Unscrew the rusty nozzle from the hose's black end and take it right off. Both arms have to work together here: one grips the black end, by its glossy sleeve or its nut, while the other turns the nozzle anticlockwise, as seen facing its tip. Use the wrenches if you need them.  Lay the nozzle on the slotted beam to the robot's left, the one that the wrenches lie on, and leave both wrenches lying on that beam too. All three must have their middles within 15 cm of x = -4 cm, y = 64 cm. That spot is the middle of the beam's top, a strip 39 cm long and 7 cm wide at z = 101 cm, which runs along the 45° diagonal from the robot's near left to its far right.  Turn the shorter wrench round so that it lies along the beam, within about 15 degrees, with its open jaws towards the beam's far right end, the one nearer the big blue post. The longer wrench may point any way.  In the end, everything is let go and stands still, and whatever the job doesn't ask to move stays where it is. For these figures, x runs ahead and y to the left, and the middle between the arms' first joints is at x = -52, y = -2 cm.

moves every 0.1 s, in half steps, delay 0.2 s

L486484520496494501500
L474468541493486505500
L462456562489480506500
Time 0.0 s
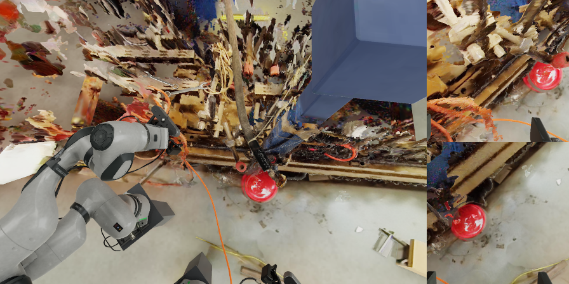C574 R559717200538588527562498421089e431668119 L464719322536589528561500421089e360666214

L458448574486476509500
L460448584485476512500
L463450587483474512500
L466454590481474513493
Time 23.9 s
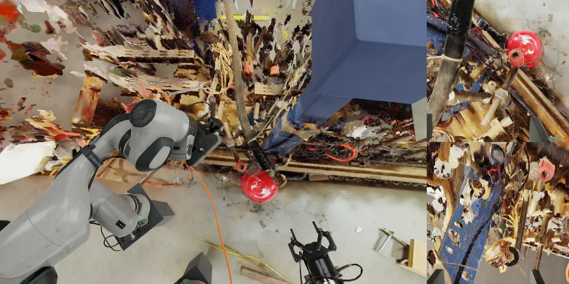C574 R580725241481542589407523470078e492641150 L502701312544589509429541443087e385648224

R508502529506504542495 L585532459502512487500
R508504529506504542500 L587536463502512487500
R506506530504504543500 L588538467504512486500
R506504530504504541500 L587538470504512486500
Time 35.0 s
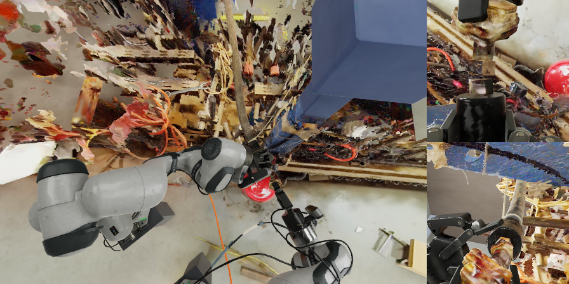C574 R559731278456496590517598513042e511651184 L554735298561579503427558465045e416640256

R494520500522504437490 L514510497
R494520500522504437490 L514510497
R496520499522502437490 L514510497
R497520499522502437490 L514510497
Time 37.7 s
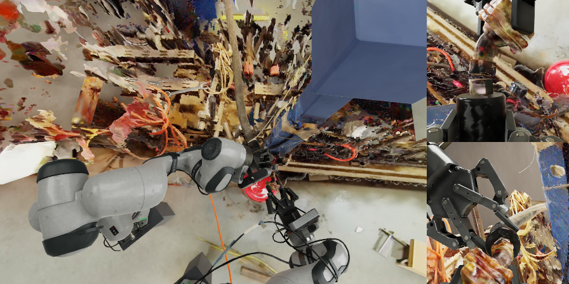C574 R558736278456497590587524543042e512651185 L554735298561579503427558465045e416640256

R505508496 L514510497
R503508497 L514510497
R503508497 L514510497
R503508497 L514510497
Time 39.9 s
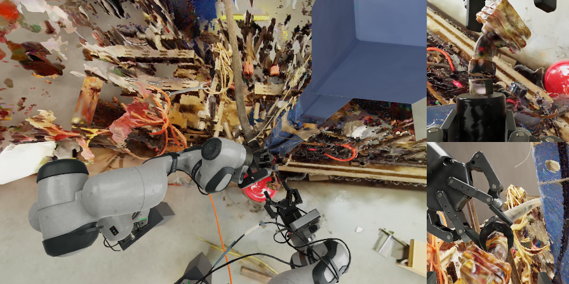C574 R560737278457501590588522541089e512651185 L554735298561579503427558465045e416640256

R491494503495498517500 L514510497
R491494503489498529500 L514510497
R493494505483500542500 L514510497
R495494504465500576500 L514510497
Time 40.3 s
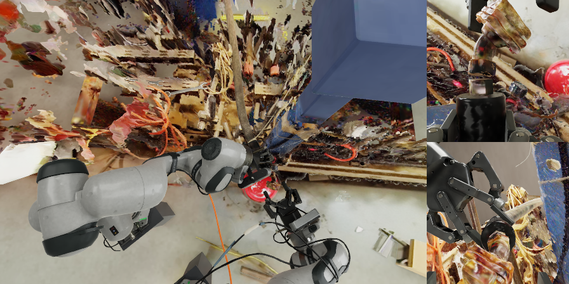C574 R559737278457500590587525542089e512651185 L554735298561579503427558465045e416640256

R497494503450500606500 L514510497
R499492503441500629500 L514510497
R501492502437500634500 L514510497
R503492501453500601500 L514510497
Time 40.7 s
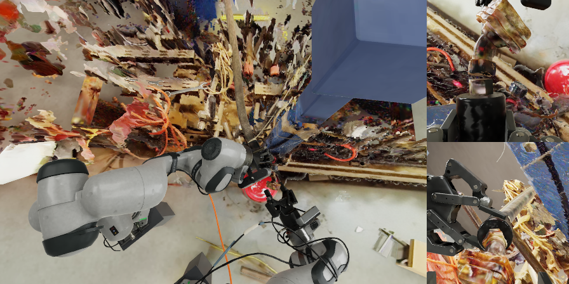C574 R559737278457500590571562534089e512651185 L554735298561579503427558465045e416640256

R504494501452502604500 L514510497
R504494499446502617500 L514510497
R504494499438502632500 L514510497
R504494499435500635500 L514510497
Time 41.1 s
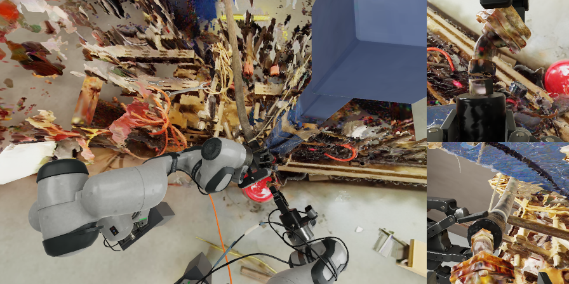C574 R558737278457500590525596512089e512651185 L554735298561579503427558465045e416640256

R504494499451500602500 L514510497
R504494499450500605500 L514510497
R504494499444500617500 L514510497
R502494499436500633500 L514510497
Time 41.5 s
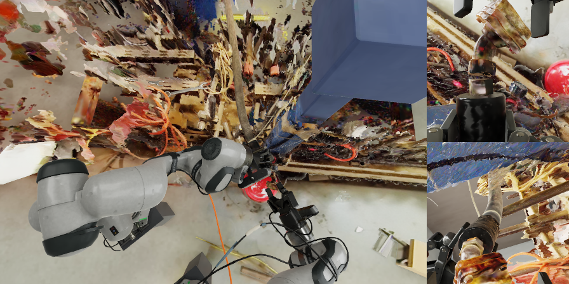C574 R558737278457500590467593484089e513651184 L554735298561579503427558465045e416640256

R502494499433500636500 L514510497
R502494499450500605500 L514510497
R504494499448502605500 L514510497
R504494499442502618500 L514510497
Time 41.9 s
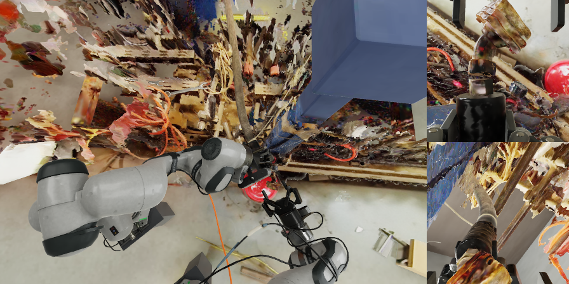C574 R558737279456500590422550462089e513651184 L554735298561579503427558465045e416640256

R504494499449502603500 L514510497
R504494499460502580500 L514510497
R504494499475502549500 L514510497
R502494499485502529500 L514510497
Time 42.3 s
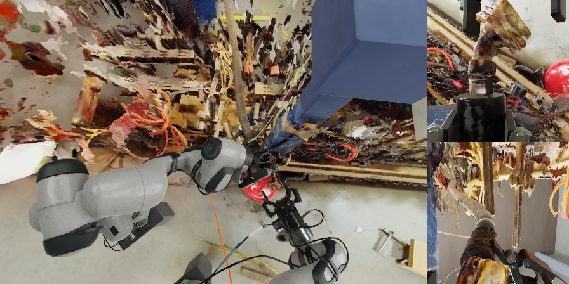C574 R558738279456500590410496456089e513651184 L554735298561579503427558465045e416640256

R502496499491502516500 L514510497
R502496499493502511500 L514510497
R504496499494502508500 L514510497
R504496499494502508500 L514510497
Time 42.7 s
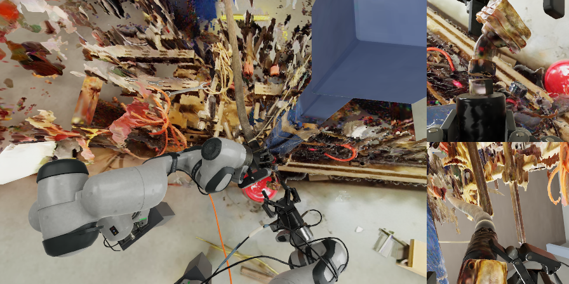C574 R558738279456499590412482456089e513651184 L554735298561579503427558465045e416640256

R504496499494502506500 L514510497
R504496499494502506500 L514510497
R504496499494502506500 L514510497
R504496499494502506500 L514510497
R504496499494502506500 L514510497
R502494499496502506500 L514510497
R499494498 L514510497
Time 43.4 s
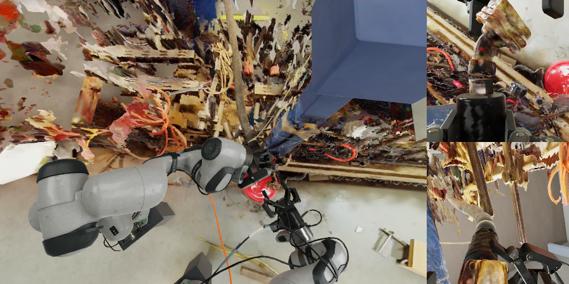C574 R559738279456500590412480457089e513651184 L554735298561579503427558465045e416640256

R497496499 L514510497
L514510497
L514510497
L514510497
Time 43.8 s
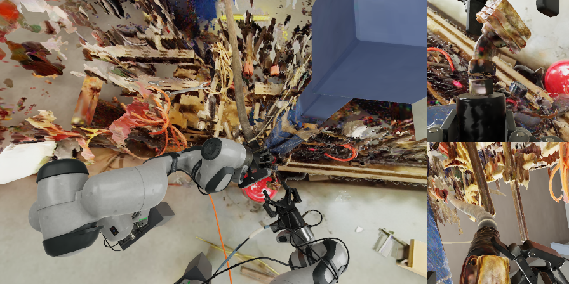C574 R559737279457500590412478458089e513651183 L554735298561579503427558465045e416640256

L514510497
L514510497
L514510497
L514510497
L514510497
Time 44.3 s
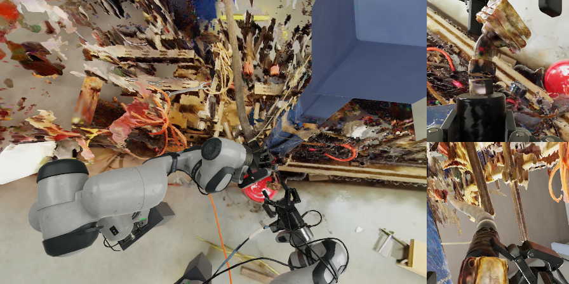C574 R559737278457500590412477458089e513651183 L554735298561579503427558465045e416640256

L514510497
L514510497
R500500500498500505500 L514510497
R500498500494500513500 L514510497
R500498500495500510460 L514510497
R500498500496500508460 L514510497
R500500500499500503460 L514510497
R499500498499500503460 L514510497
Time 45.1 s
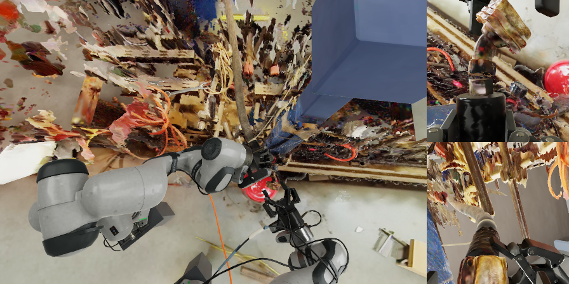C574 R559737278457500590413473459082e513651182 L554735298561579503427558465045e416640256

R499500498500500500460 L514510497
R500500500500500500460 L514510497
R500500500500498500460 L514510497
R498500501500498500460 L514510497
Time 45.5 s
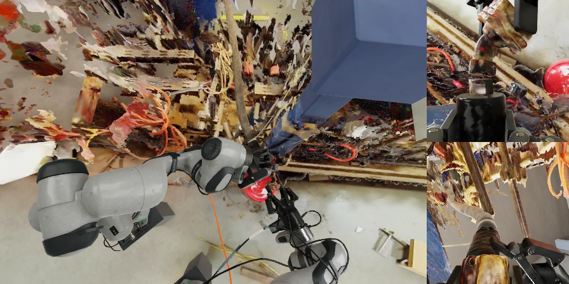C574 R559737278457500590413471459045e513651182 L554735298561579503427558465045e416640256

R498498501500498500460 L514510497
R498500501500498500460 L514510497
L514510497
L514510497
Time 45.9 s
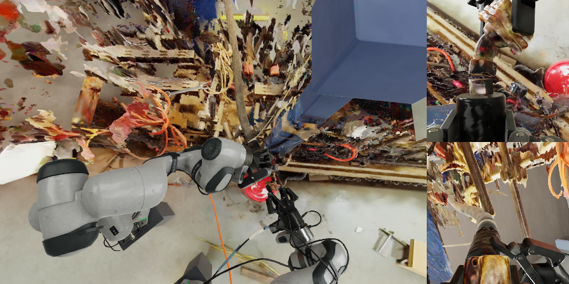C574 R559737278457500590413471459043e513650182 L554735298561579503427558465045e416640256

L514510497
L514510497
R498500501507498485490 L514510497
R501502502513498472490 L514510497
R501504502521498457490 L514510497
R503506503525498451490 L514510497
R503506503528498446490 L514510497
R501508504528498446490 L514510497
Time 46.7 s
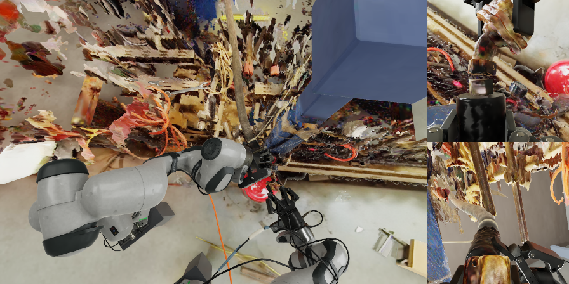C574 R559737278457501590411483458043e513651182 L554735298561579503427558465045e416640256

R501508504528498446490 L514510497
R501508504528498448490 L514510497
R503508503530496447490 L514510497
R504508505530496447490 L514510497
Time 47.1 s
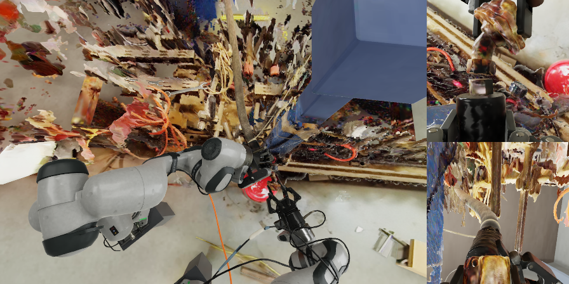C574 R560737279458502591410511458043e513651182 L554735298561579503427558465045e416640256

R504508505530496447490 L514510497
R504508505530496447490 L514510497
R503506503530496447490 L514510497
R503506503530496447490 L514510497
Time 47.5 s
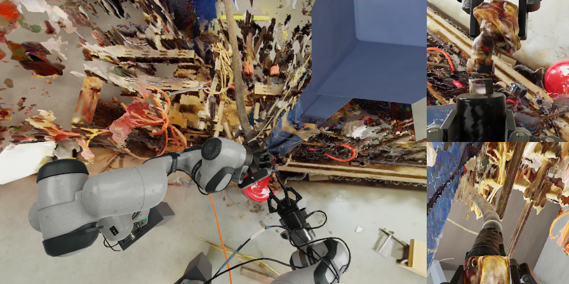C574 R561738279458502591416538461043e513651183 L554735298561579503427558465045e416640256

R503506503530496447490 L514510497
R503506503530496447490 L514510497
R503506503530496447490 L514510497
R503504503530494447490 L514510497
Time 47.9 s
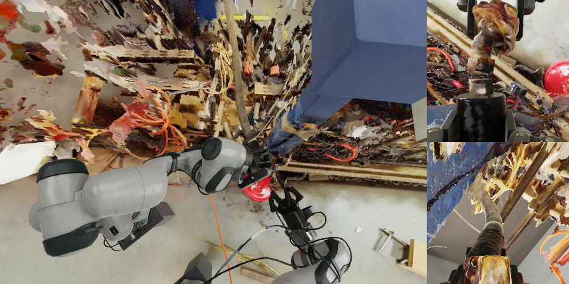C574 R563738279459503591430563466043e514651183 L554735298561579503427558465045e416640256

R501504504530494447490 L514510497
R501504504530494447490 L514510497
R501504504530494447490 L514510497
R501504502530494447490 L514510497
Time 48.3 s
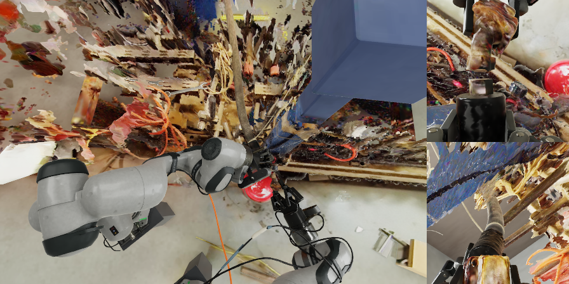C574 R564737279459502591448582475043e514652183 L554735298561579503427558465045e416640256

R501502502530494447490 L514510497
R501502502530494447490 L514510497
R498504501525494462490 L514510497
R496504501517494477490 L514510497
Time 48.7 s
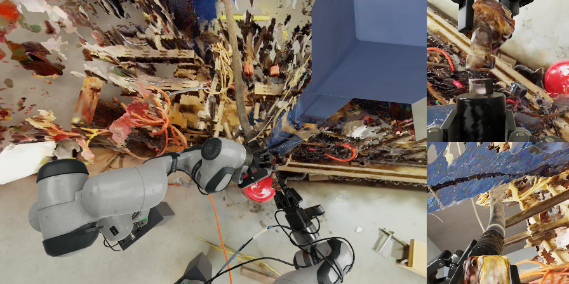C574 R565737280459502591471594485043e515652183 L554735298561579503427558465045e416640256

R495504504512494487490 L514510497
R496502506510494492490 L514510497
R494500506511494494490 L514510497
R494498508509494495490 L514510497
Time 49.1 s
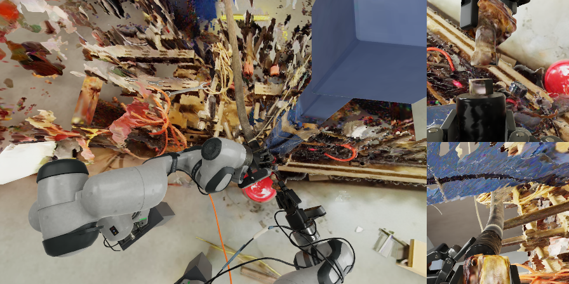C574 R565738279459503591481598489043e515652183 L554735298561579503427558465045e416640256

R496496508509494495490 L514510497
R496496508509494495490 L514510497
R496496508509494495490 L514510497
R497494510511496494490 L514510497
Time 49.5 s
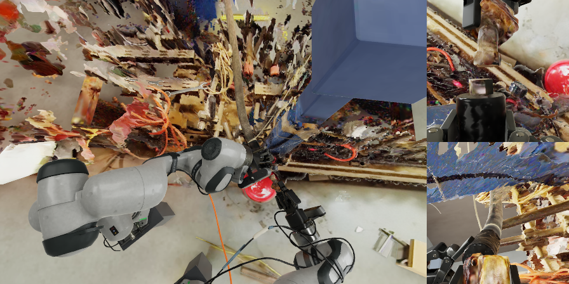C574 R565738279459503591482598489043e515652183 L554735298561579503427558465045e416640256

R497494510511496494490 L514510497
R497494510511496494490 L514510497
R497494510509496497490 L514510497
R504494494509496497490 L514510497498502501517
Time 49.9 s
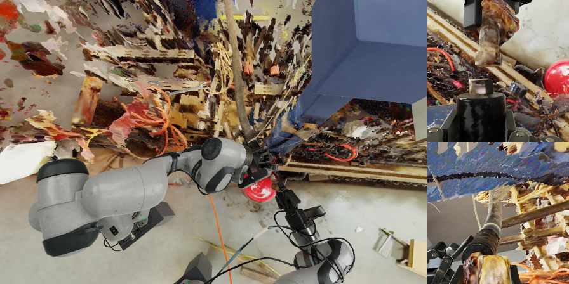C574 R565738279459503591482598489043e515652183 L554735298561579503427558465045e416640256

R512494479509496497490 L514510497498502501517
R520494466509496497490 L514510497498502501517
R526494455509496497490 L514508497498500501511
R531494451509498497490 L521498476492504496500
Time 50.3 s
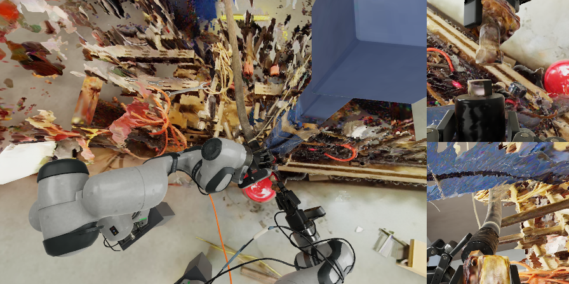C574 R565738277458503591482598489043e516652183 L554736297561579502426558465055e416641256

R531494451509498497490 L525488451487510494500
R530494453511498494490 L527484427482514491500
R528494454511496494490 L529482414480518492500
R523494469509496495490 L520484436485514495500
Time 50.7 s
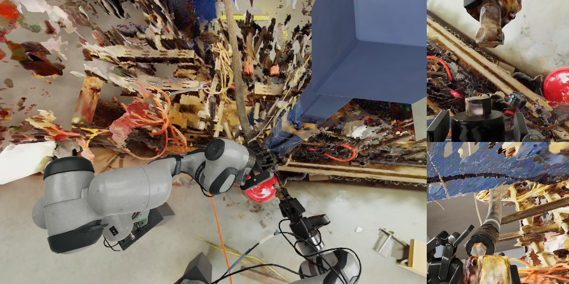C574 R569738270459503591482598489043e517652181 L558737293562578498426558465062e419641258

R515494482509496495490 L520484442485512495500
R509494495509496495490 L517486447485512495500
R504494501509496497490 L517488447485512495500
R504494501509496497490 L512490462490508497500
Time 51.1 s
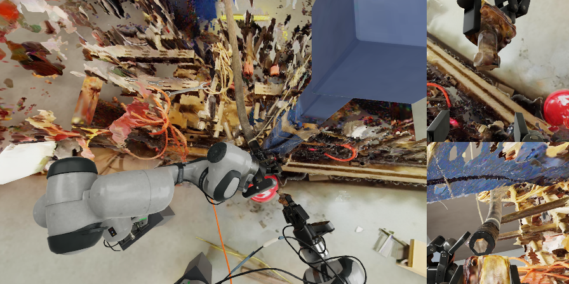C574 R571738265459503591482598489043e518653179 L561736283565575488426558466062e420641257

R504494501509496497490 L511490466490508497500
R506494500509496495490 L510490469490508497500
R507494502509496495490 L509490471490508497500
R507494502509496495490 L508490474492506496500
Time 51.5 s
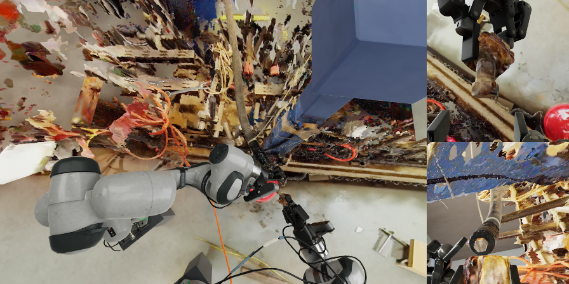C574 R571738265459503591482598489043e519653179 L564736277566573482426558466062e421641258

R506494500509496495490 L507488476493506498500
R504496501509496495490 L507488476493506498500
R504496501509496495490 L507488476493506498500
R504496501509496497490 L505488477493504498500
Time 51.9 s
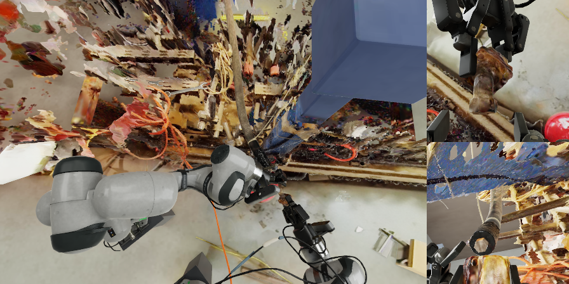C574 R571738265459503591482598489043e519653179 L565736274566572478426558467062e422642258

R506496500509496497490 L502490482493504498500
R506494500509496495490 L500490489496502499500
R507494502509496495490 L500490494
R506494500509496495490 L499490496
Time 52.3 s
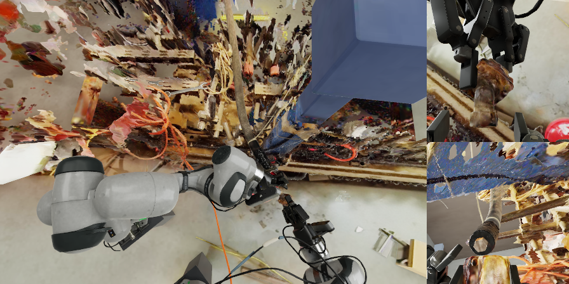C574 R571738265458503591482598489043e519653179 L566735271566571476426558467062e422642258

R506494500509496495490 L498490494
R506494500509496495490 L498492494
R506494500509498495490 L498492494
R506494500509498497490 L499492496
R506496500508498497490 L497490497
R506496500508498497490 L497490497
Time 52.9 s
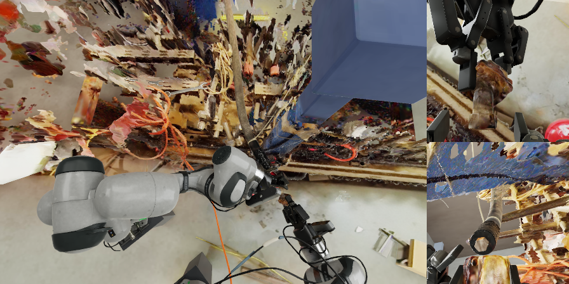C574 R571738265458502591483598490043e519653180 L566735271566571476426558467062e422642258

R506496500508498497490 L497490497
R506496500508498497490 L497490497
R506496500508500497490 L497490497
R506496500505500496490 L497490497
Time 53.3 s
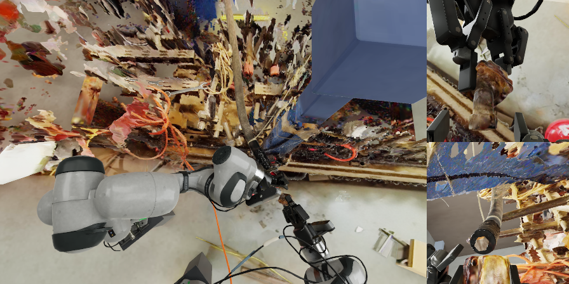C574 R571738265457502590483598490043e519653180 L566735271566571475426558467062e422642258

R506496500505500496490 L496492499
R506496500506500498490 L496494499
R506496500506500498490 L494494502
R506496500506500498490 L494496502
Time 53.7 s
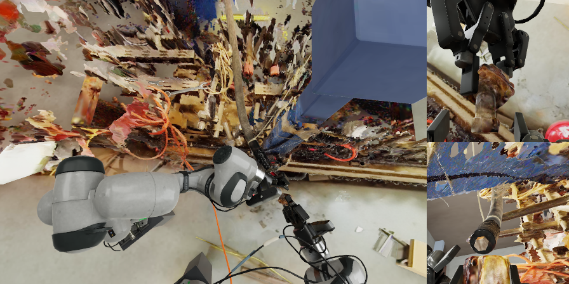C574 R571738265457502590483598490042e519653180 L567735270566571475425558467062e422642258

R506496500506500498490 L496500499
R506496500506500498490 L497506497
R506496500506500498490 L498508494
R507498502 L498508494498500501460
R506498504 L497508497498500501460
R504498505 L497506499500500500460
R502496506 L497504499500500500460
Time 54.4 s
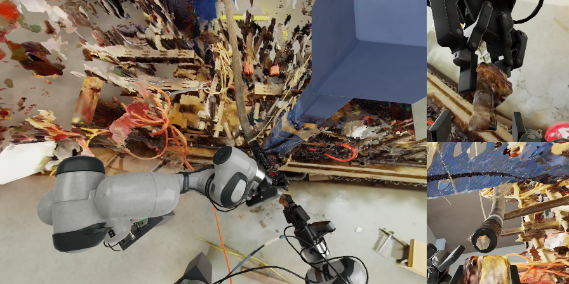C574 R571738264457500590484598492042e520654180 L567735270566571474425558466054e423642258

R502496506 L497504499500500500460
R502498506 L497504499500500500469
R502498506 L498504501500500500475
R502498506 L498504501500500500475
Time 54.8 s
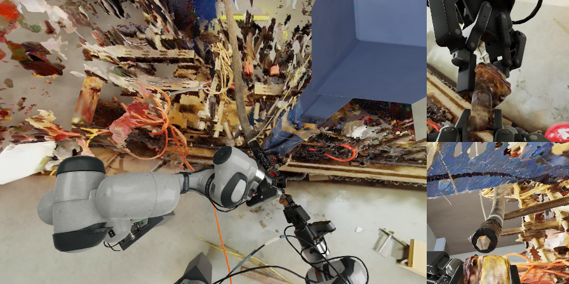C574 R571738264457500590484598492042e520654181 L567736269566570474425557466025e423642258

R502498506 L498502501500500500475
R502498506 L498502501
R502498506
R502498506 L498502501
R501498504 L497502499
R501498504 L497502499
L497502497
L497502497
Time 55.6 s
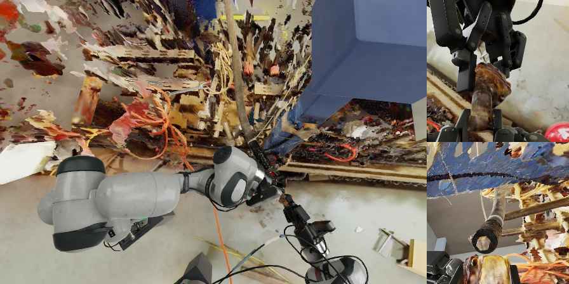C574 R571738265457500590484598493042e520654181 L567736270566570474425558466025e423642258

L497502497
L497502497
L497502497
L497502497
L497502497
L497502497
L497502497
L497502497
L497502497
L497504497
R502498499500500500533 L497504497
R502498499500500500533 L497504497
R502498499500500500533 L497504497
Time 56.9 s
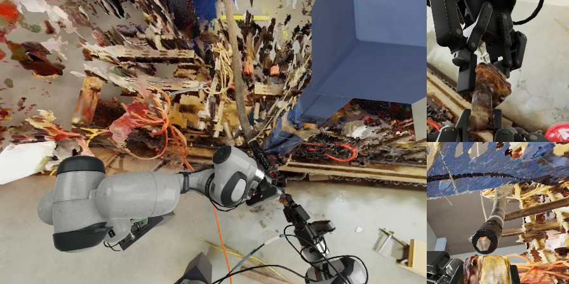C574 R571738265457500590484598493042e520654181 L567736270566570474426558466025e423642258

R499502498497498499525 L497500499
R496506495497498499516 L501496504
R494508494496498499507 L505492507
R491510493 L505488509
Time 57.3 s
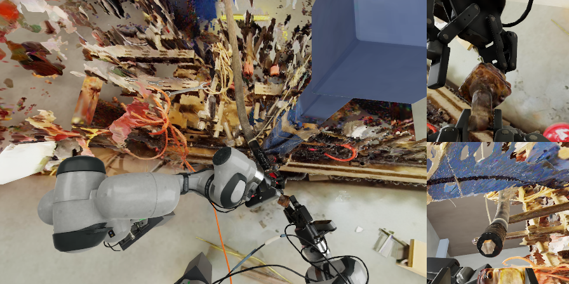C574 R573736266458498591484599495073e520654181 L566737268565571473425557466025e423642258

R491510493 L506486511
R491510493 L508486510
R491510493 L508486510
R491510493 L508486510
R491510493 L508486510
R491510493 L508486510
R502510470 L508486510
R514510449 L508486510
R527504431 L505488509
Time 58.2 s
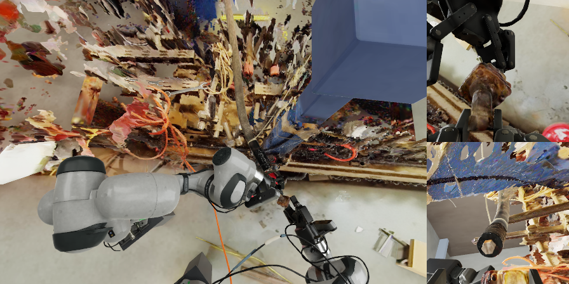C574 R572737265458499591484599494076e520654181 L566738268565571473425557467025e423642258

R534500422 L503492508
R534496427 L486470503
R532498436 L470446498
R528500446 L458428494
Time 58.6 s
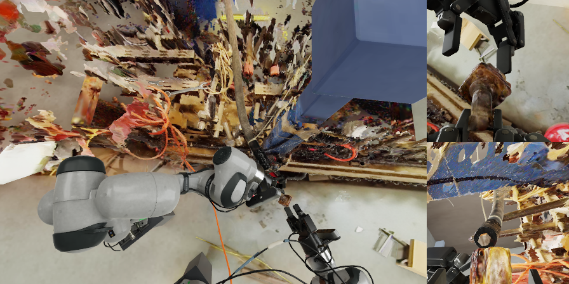C574 R576738256459501591484598492076e522654179 L566736269566570474425557466025e422642258

R525504451502494499500 L435422497
R525506451502494499500 L418426501
R528506452502494499500 L407438507
R522506465 L399446514501496510490
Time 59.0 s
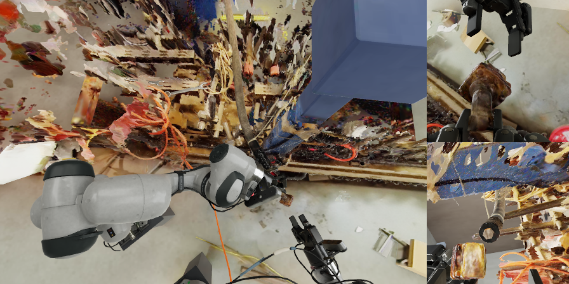C574 R579737248459501591484598492076e523654176 L564726269568569473427559467025e416641255

R516506480 L394454518502494512490
R507506491504496499500 L395458520503494514490
R503506497504494499500 L394462524505492515490
R503504497504496499500 L394466529507490519490
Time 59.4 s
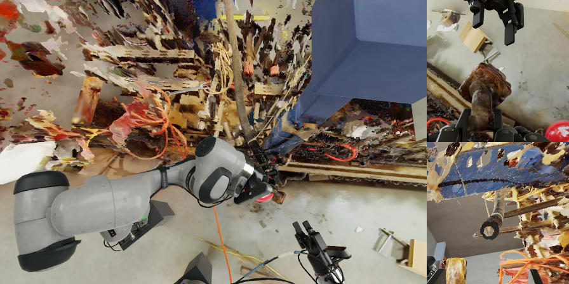C574 R582737243459501591484598492076e525655175 L554715271567570474426558467025e404640248

R503504497 L396470530507490519490
R503504497 L396472535505488520490
R503504497 L397474538505488520490
R503504497 L399478540505488520490
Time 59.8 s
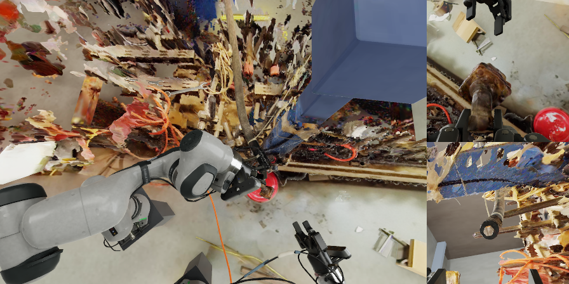C574 R582737243459501591484598492076e525656175 L542708275563575478423555467025e393642242

R503504497 L400480541507488519490
R505504496 L401480543507488519490
R504504499 L403482543507488519490
R502504499 L404484546507488519490
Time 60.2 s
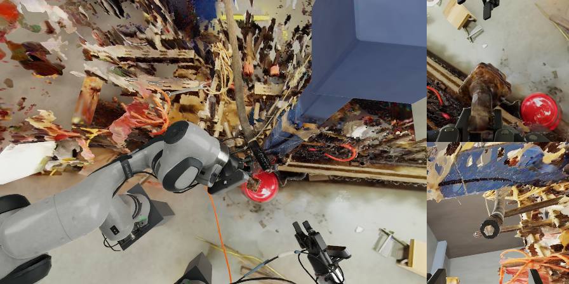C574 R582737243458500591483598492076e526656175 L529703282558579482420550466025e386644236

L405484548507488519490
L409486549506488517490
L410484551504488518490
L410484553505488520490
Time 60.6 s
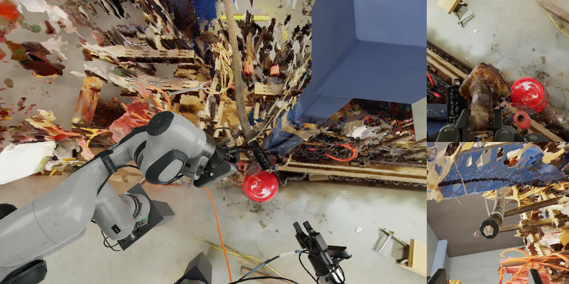C574 R583738242458500591483598492076e527657176 L517699288553584486418545465025e381647231

L415484553505488520490
L419482558507488519490
L419482560507488519490
L424482561507488519490
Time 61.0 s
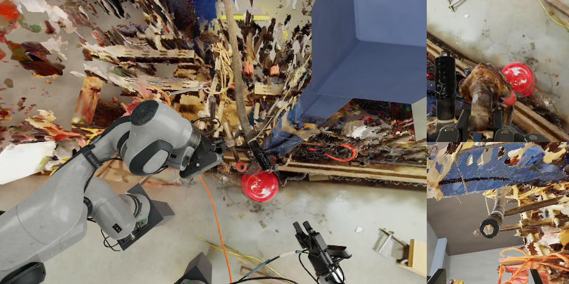C574 R582738242458500591484599493076e527657175 L504697296547588490417541463025e379649228

L423484563505488520490
L424484567505488520490
L428486568504488518490
L430488571505488520490
